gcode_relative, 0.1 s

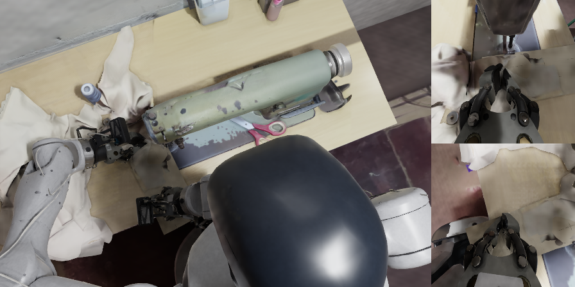R 217 214 19, 18 69 -70, 97 -23 2, 0. L 393 190 22, -2 -86 -51, -100 2 1, 0. Camera 139 64 1173, 16 -6 -99, -35 -94 0

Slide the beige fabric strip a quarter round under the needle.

T1 G91 G1 X0.4 Y1.2 Z0.5
T2 G91 G1 X0.7 Y-0.8 Z-0.1 A0.0 B0.1 C-0.3 S0.0
